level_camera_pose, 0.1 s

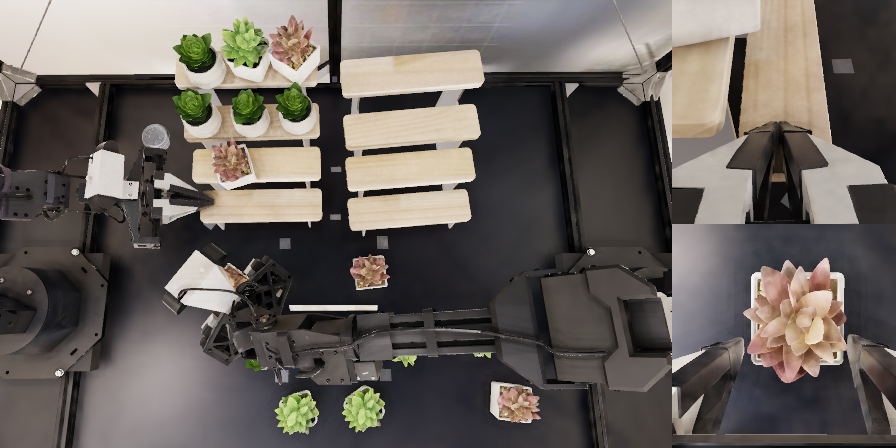R -156 667 33, -40 87 29, 59 0 81, 57. L -209 647 175, 92 39 3, 3 1 -100, 0. Camera 713, 0 98 21, 100 0 0
R461667258460587529559500581057 L448662294592539503503501400000

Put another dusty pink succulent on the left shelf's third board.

R460672259460587529559500581058 L447664292591541502503499400000
